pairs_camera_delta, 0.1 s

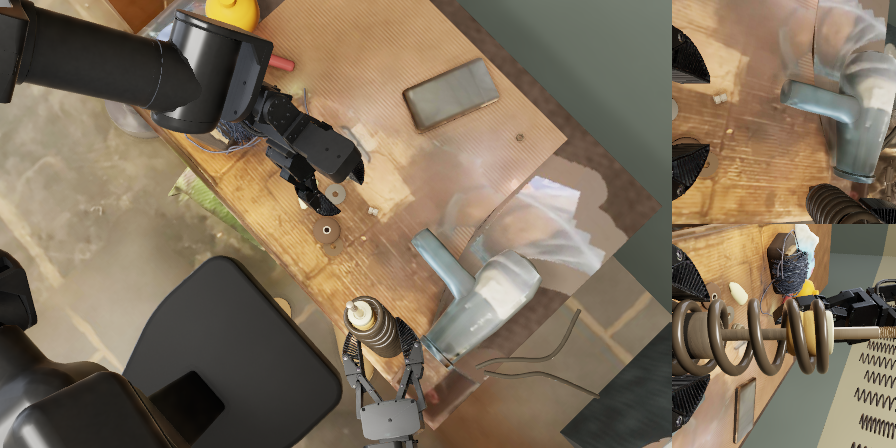R 62 153 913, -14 -92 37, 96 -21 -18, 59. L 11 -49 943, 44 43 79, -61 79 -9, 49. Camera 1061, 0 -10 -100

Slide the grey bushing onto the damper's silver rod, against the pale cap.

R: position x=+0 y=+0 z=+0 rotation rx=+0.1 ry=+0.0 rz=+0.0 grip=-41 | L: position x=+5 y=-20 z=+27 rotation rx=+1.5 ry=-1.4 rz=+0.2 grip=+1
